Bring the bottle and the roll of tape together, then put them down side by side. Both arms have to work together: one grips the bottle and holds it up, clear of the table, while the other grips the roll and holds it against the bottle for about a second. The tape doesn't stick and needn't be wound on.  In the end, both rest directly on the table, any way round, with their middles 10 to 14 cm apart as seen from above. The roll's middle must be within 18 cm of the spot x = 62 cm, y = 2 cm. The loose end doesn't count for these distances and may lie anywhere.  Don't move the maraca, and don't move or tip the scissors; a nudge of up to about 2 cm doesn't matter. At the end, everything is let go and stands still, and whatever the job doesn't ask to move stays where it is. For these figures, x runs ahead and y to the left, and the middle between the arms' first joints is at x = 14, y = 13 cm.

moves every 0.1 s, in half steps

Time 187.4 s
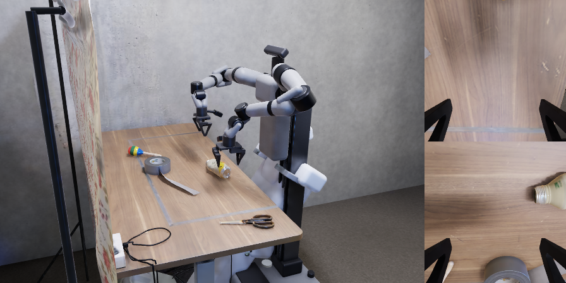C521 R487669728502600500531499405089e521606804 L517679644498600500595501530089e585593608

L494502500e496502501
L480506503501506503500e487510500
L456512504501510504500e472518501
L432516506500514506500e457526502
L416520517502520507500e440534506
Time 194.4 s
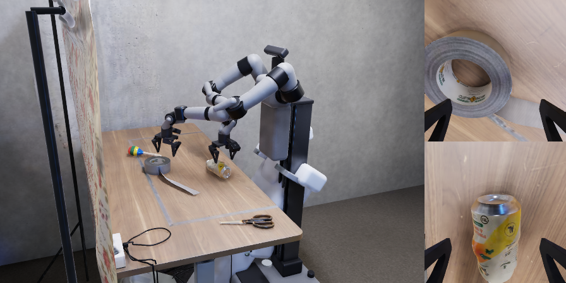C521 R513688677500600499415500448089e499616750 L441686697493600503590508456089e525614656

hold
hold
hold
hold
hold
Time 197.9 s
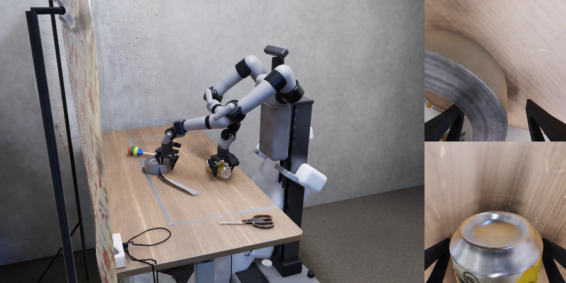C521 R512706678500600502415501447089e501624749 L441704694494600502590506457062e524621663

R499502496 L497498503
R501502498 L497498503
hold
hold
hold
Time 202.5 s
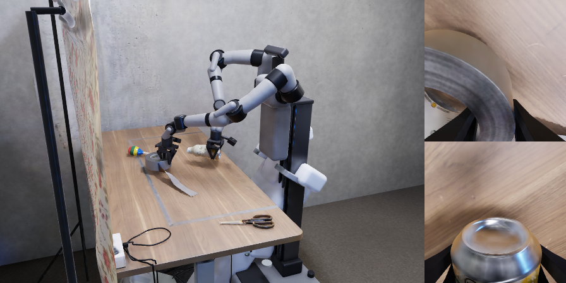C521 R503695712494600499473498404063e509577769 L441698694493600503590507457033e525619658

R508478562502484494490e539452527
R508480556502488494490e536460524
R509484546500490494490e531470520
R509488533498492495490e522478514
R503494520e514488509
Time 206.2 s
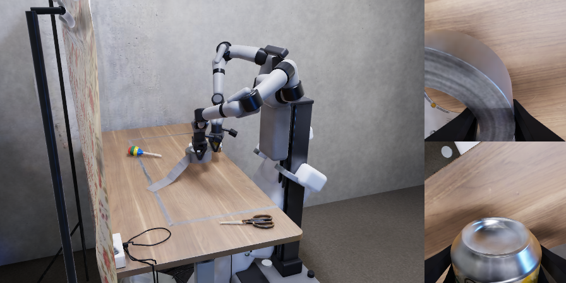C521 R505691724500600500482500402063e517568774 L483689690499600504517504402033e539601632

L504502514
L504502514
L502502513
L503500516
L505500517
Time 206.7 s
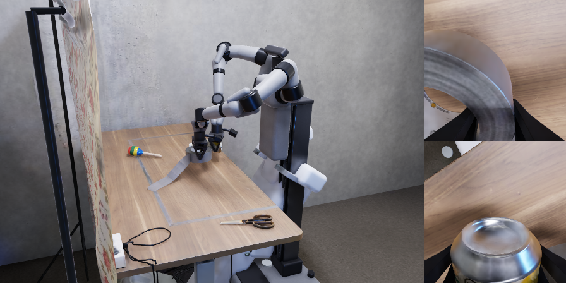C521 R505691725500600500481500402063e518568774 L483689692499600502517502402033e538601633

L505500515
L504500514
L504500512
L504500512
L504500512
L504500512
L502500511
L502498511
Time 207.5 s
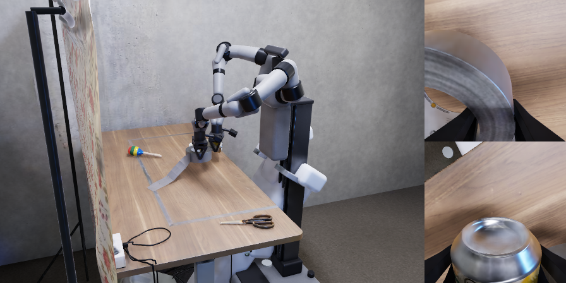C521 R505691725500600500481500402063e517568774 L483689692499600501518502402033e538601633

L503498510
L501498509
L502498507
L501498509
L502498507
L502498507
L502498507
L502498507
L502498507
L502498507
L502498507
R498504499 L499504496
R498510499 L498510487
R499514497 L494514476
R499514496e491530524 L493520466
R497510497e497532533 L492516463
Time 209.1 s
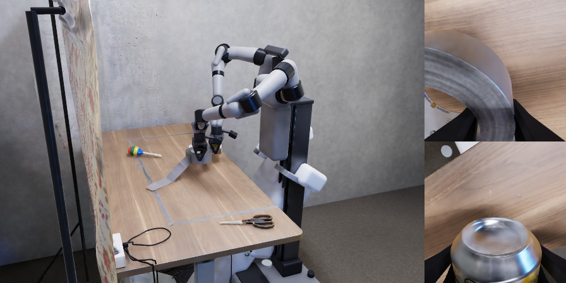C521 R505694724500600499483499401063e516571775 L483691691499600503516503401033e538602633

R499514502 L492518468
R502520507 L491522467
R501522504 L489526464
R501520504e492530516 L488526462495496502490
R499518504e494532521 L489522460495496502490
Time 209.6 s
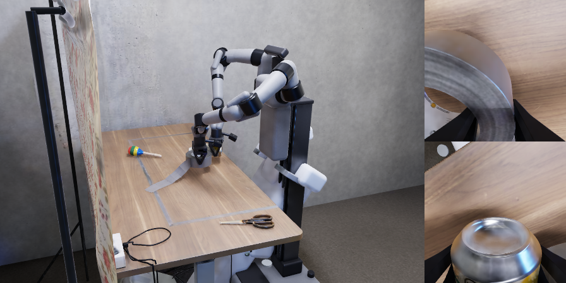C521 R505697723499600498483498401063e514577778 L483695690499600505516505401033e538604633

R501518509 L492520463
R507518515 L493520461494498500490
R500512511 L493518461494498500490
R499512510e499520515 L491518465494496500490
R499514508e498524516 L492516469496496501490
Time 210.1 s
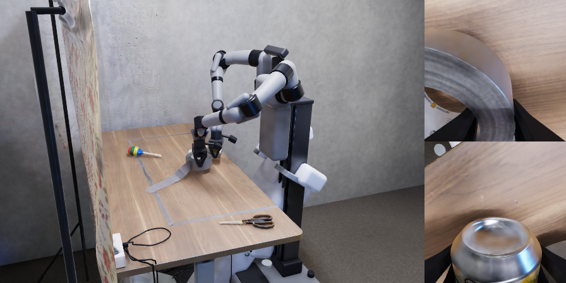C521 R504700723499600498483497401063e513581780 L483698689500600505516505401033e538606633

R505516515505504498490 L494518470495496502490
R508516513 L494518470495498502490
R501514509 L492518468493496502490
R499514510 L492518468494496500490
R499512508e500518511 L494520468494496500490
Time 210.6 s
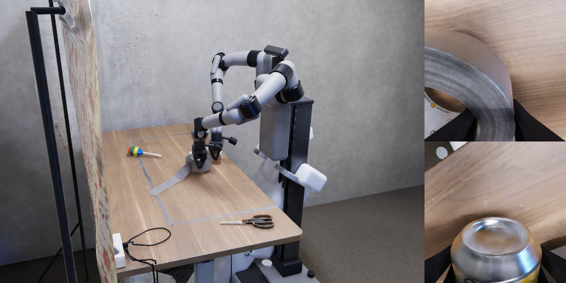C521 R505703723500600498483498402063e513583781 L483700689499600506515506401033e538608633

R500512506e500518513 L493520466493496502490
R504514512 L494518468493496502490
R507516515 L494520468494496500490
R504514514 L492520468494496500490
R502514513 L492520468494496500490
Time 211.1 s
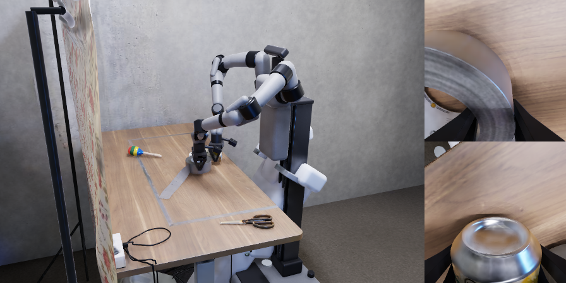C521 R505705723500600498482498402063e512586782 L483703689500600505515505401033e538609634

R502512511 L494516470493496502490
R503510510 L494512470493498502490
R503506510e502508507 L494510468494498500490
R501506509e502508507 L494508468494496500490
R502504511 L494508468495496502490
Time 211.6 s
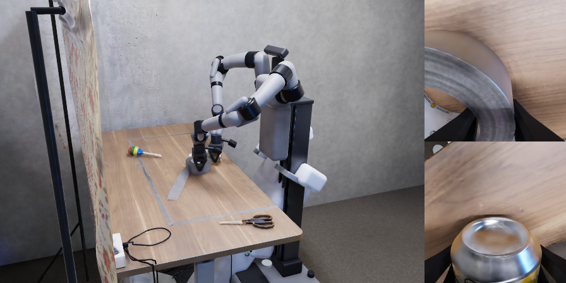C521 R504706723500600498483498402063e512588782 L483704689500600505515505401033e537610634

R504504512 L495508466493496502490
R503502510 L496508471496496501490
R504502508 L499506478
R502502505 L499506480
R503502503 L499506485
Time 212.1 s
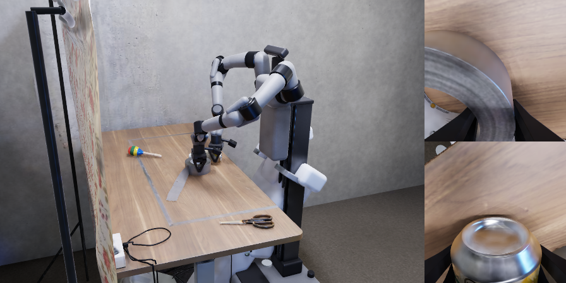C521 R504706724500600499482499402063e512588782 L482704687499600505516505401033e538610633

L499502491
L498502493
L499502496
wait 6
R500500500500500500527 L499502497498500499524
R500500500500500500527 L499502497498500499524
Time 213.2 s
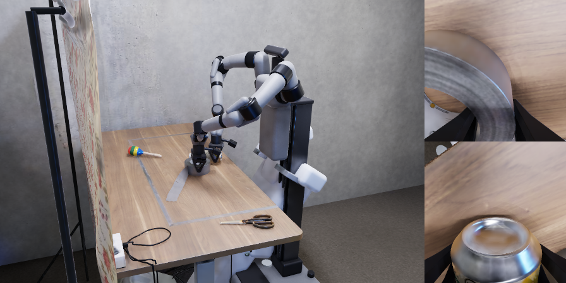C521 R505706724500600500482500402074e512588782 L482704685498600504517504402042e538610633

R500500500500500500524 L501500498500500500522
R499500497499500502506 L505496510503502499505
L504496512
L502498511
L503498510
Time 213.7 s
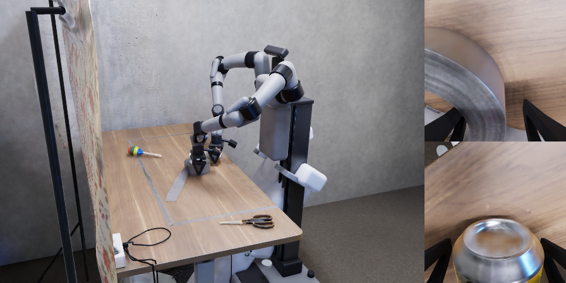C521 R505706725499600500482500402088e512588783 L481705684498600503518503402055e538609633

R499486497 L502486507
R499474497 L500474506
R497468501 L497466501
R497468503 L498466495
R499468502 L499466496
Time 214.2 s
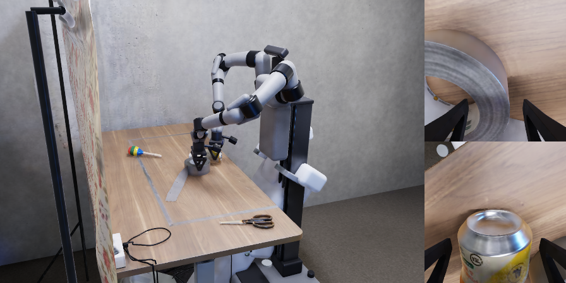C521 R505700724499600499482499402088e514584784 L482699685499600503517504402055e539606632

R499480502 L498478499
R497480501 L497478497499500502535
R501474503 L499472497500500500535
R497466501 L498466499500500500522
R497472501 L496470499500500500505
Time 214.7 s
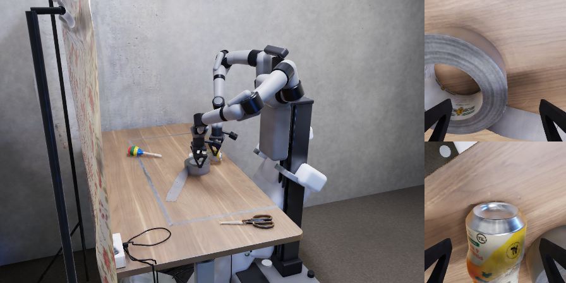C521 R505695724499600500482499402088e518580786 L482694685499600503517503402089e539603631

R496472501 L498470499
R498468499 L498466499
R496466499 L496464499
R494472498 L498470499
R492482497 L498484499
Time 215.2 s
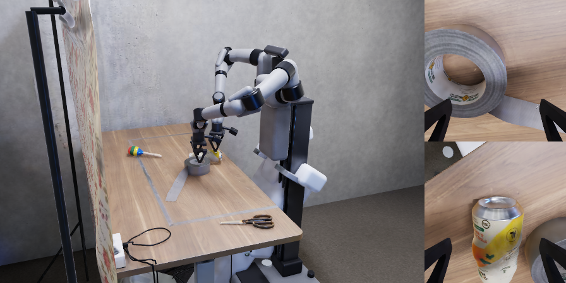C521 R505689725499600500482500402089e521576788 L482687685499600503517503402089e540599631

R494492498 L500492500
R497494497 L500496500
R497494497 L498494499
R497494497 L498496499
R497496497 L498496499
R499498497
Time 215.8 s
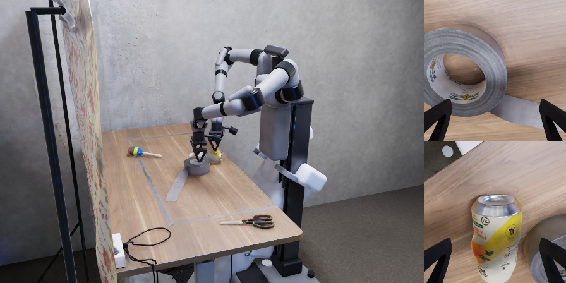C521 R505688725499600500482500402089e521576788 L482687685499600503517503401089e540599631

hold
hold
hold
hold
hold
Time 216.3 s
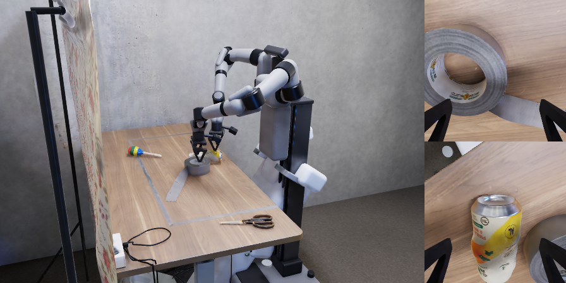C521 R505688725499600500482500402089e521576788 L482687685499600503517503401089e540598630

hold
hold
hold
hold
hold
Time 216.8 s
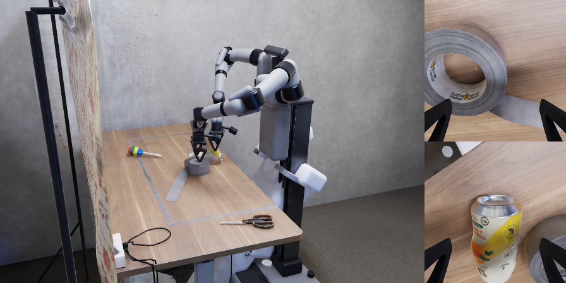C521 R505688724499600500482500402089e521576788 L482687685499600503517503401089e540598630

done
